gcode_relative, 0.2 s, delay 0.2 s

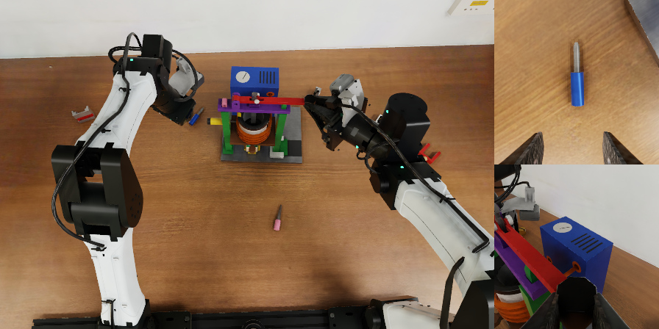R 418 -119 238, 71 66 -25, 68 -73 1, 22. L 503 177 77, 23 -16 -96, -57 -82 0, 42. Camera 70 30 787, 37 -2 -93, -3 -100 1

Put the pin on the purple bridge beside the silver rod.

T1 G91 G1 X0.0 Y0.0 Z0.0 A0.0 B0.0 C0.0 S0.0
T2 G91 G1 X0.9 Y-0.6 Z-4.1 A0.0 B0.3 C0.1 S43.2
